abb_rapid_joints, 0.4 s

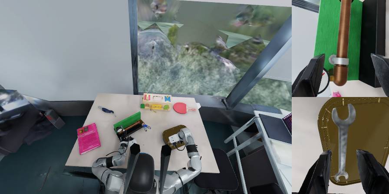R joints -82 -78 65 21 6 -13 84, 319 -252 148, 15 6 -99, 92 36 16, 33. L joints -34 55 -43 -50 1 80 12, 334 146 135, 96 0 -29, -27 -32 -91, 63. Camera -89 -6 1034, 69 3 -72, 8 -100 4
T_ROB_R: MoveAbsJ [-81.6,-77.5,64.6,21.1,5.9,-12.8,83.6], vmax, fine, tool0;
T_ROB_R: g_MoveTo 33.3;
T_ROB_L: MoveAbsJ [-34.4,55.4,-43.2,-50.3,1.1,80.1,11.8], vmax, fine, tool0;
T_ROB_L: g_MoveTo 63.4;

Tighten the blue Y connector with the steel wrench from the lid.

Stop;
